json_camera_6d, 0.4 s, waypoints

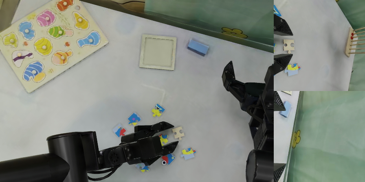R 300 -76 906, 7 -68 73, 100 8 -2, 103. L 98 128 980, 72 -15 68, 28 96 -9, 40. Camera 1033, 0 -19 -98
{"right": {"position": [0.300, -0.076, 0.906], "rotation": [0.047, -0.730, -0.681, 0.996, 0.083, -0.020], "gripper": 0.103}, "left": {"position": [0.098, 0.128, 0.980], "rotation": [0.635, -0.252, -0.730, 0.277, 0.957, -0.089], "gripper": 0.040}}

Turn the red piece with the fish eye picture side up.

{"right": {"position": [0.300, -0.076, 0.906], "rotation": [0.047, -0.730, -0.681, 0.996, 0.083, -0.020], "gripper": 0.103}, "left": {"position": [0.114, 0.124, 0.993], "rotation": [0.610, -0.340, -0.716, 0.310, 0.934, -0.180], "gripper": 0.039}}
